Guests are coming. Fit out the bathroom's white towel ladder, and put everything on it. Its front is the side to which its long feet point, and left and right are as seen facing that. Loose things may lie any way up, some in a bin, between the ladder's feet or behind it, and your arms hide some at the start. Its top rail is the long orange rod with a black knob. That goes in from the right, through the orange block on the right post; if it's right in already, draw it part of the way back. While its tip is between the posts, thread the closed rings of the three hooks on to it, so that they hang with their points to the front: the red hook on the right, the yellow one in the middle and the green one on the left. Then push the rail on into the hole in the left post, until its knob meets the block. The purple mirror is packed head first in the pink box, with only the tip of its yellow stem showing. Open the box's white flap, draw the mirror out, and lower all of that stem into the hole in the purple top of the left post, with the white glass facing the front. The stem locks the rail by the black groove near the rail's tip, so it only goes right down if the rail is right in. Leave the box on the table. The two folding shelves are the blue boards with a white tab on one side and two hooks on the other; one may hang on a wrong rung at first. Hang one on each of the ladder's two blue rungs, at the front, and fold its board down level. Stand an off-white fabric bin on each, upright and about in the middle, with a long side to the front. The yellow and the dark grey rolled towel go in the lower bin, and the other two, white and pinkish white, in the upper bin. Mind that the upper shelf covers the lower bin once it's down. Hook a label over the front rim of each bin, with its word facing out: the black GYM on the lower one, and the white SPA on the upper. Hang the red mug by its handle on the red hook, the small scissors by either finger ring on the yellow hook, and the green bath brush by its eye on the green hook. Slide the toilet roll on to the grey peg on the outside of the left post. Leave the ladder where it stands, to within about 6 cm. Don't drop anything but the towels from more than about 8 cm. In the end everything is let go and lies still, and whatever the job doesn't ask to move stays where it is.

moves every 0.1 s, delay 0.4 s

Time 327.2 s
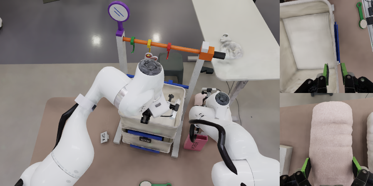C557 R598803409500594534600500499086e587687286 L507710350501600504475504403030e428687272

R500502502
hold
R500499501501499500460
R500499500500499500460
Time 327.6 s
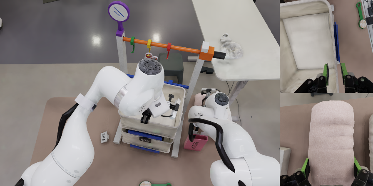C557 R598805410500594534600500499086e587688287 L507709350501600503475504403030e429687272

R500499500500500500460
R500500499500500500460
R500501499500500500460
R500501499500500500460
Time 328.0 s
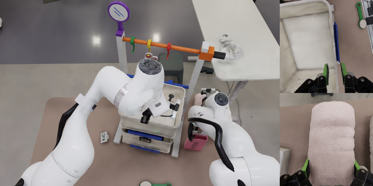C557 R598806411500594534600500500079e586689288 L507709349501600503475503403030e429687272

R500501499500500500460
hold
hold
hold
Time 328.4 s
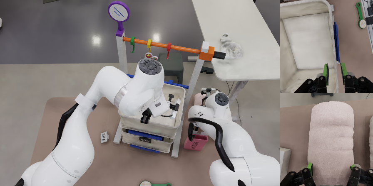C557 R598805411500594534600500499068e587689288 L507709349501600503475503403030e429687272

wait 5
R500490500 L486496502
R499479500 L471492504
R499471500 L463490505499500500500
R499468497500498501490 L466493503
R500470494499497501490 L468498502499501500500
R499469493 L467498501
R499468488499496502490 L466496501
